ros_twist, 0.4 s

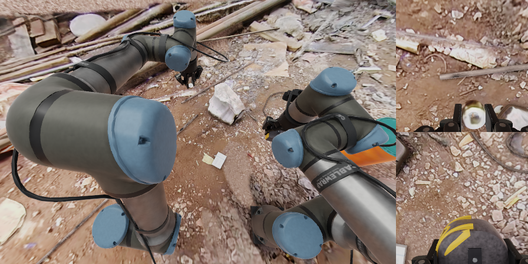R 337 -285 181, 0 -1 -100, -26 -96 1, 69. L 615 81 140, 0 0 -100, 50 -87 0, 28. Camera 80 9 776, 40 3 -92, 4 -100 -2

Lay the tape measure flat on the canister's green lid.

right_twist: {linear: {x: -0.002, y: -0.263, z: 0.080}, angular: {x: 0.00, y: 0.00, z: 0.00}}
right_gripper: {position: 0.029}
left_twist: {linear: {x: 0.000, y: -0.125, z: 0.029}, angular: {x: 0.00, y: 0.00, z: 0.00}}
left_gripper: {position: 0.000}
